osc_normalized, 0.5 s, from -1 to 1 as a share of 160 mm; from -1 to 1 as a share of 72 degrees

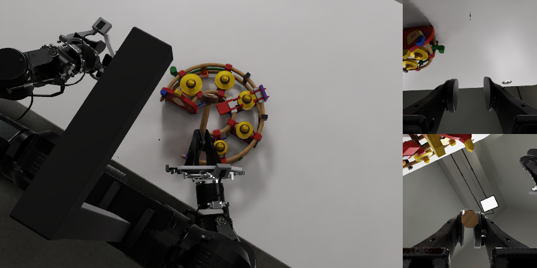R 217 4 210, 83 56 0, -50 73 47, 13. L 266 274 206, 58 -3 -81, 7 100 1, 39. Camera 38 -107 1193, 18 11 -98, 53 -85 0

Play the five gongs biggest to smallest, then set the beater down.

[0.014, 0.027, -0.012, -0.008, 0.004, 0.018, 1.00, 0.001, -0.002, -0.002, 0.000, 0.004, 0.000, 0.05]
